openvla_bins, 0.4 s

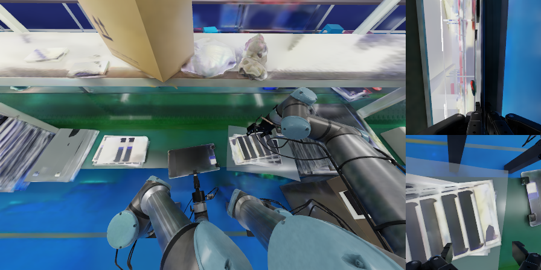R 304 5 674, -21 47 86, -98 -10 -19, 87. L -51 243 737, -18 -87 46, 0 47 88, 7. Camera 767, 1 -47 -88

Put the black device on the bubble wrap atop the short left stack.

128 128 128 128 128 128 255 124 105 94 128 128 128 1
